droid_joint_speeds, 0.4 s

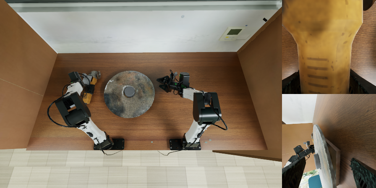R joints 1 113 54 18 -57 53, 422 -100 82, 39 84 -37, -16 -34 -93, 77. L joints 27 116 75 -28 7 35, 404 442 23, 37 6 -93, -13 -99 -11, 60. Camera 10 31 897, 37 1 -93, 0 -100 -1

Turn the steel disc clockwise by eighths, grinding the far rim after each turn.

[0.00, 0.00, 0.00, 0.00, 0.00, 0.00, 0.17, -0.02, -0.04, 0.01, -0.01, 0.15, 0.02, 0.13]
